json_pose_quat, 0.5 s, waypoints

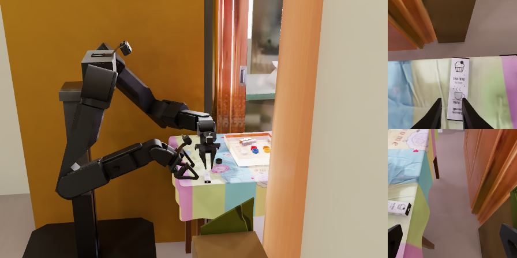R 332 -265 102, 83 1 -56, 1 -100 0, 99. L 413 -118 46, -2 -59 -81, -100 4 -1, 21. Camera 150 -1693 791, 12 93 -34, 99 -13 0
{"right": {"position": [0.332, -0.265, 0.102], "rotation": [0.003, -0.883, -0.006, -0.469], "gripper": 0.099}, "left": {"position": [0.413, -0.118, 0.046], "rotation": [0.220, 0.658, -0.687, 0.216], "gripper": 0.021}}

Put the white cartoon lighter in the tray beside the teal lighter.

{"right": {"position": [0.332, -0.265, 0.101]}, "left": {"position": [0.409, -0.132, 0.044], "rotation": [0.225, 0.642, -0.703, 0.205], "gripper": 0.022}}
